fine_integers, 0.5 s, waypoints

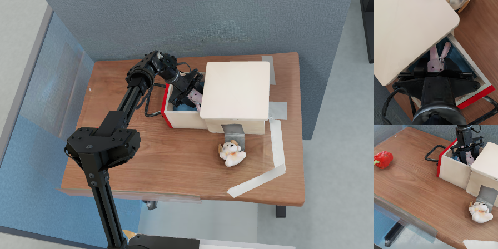R 407 -42 73, -5 -40 -92, -80 57 -21, 28. Camera 22 -249 770, 39 27 -88, 19 -96 -21
40729,-4194,7315,12650,-25803,5060,2752

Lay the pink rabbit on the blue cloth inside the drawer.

40802,-4157,7167,12644,-25742,5125,4634
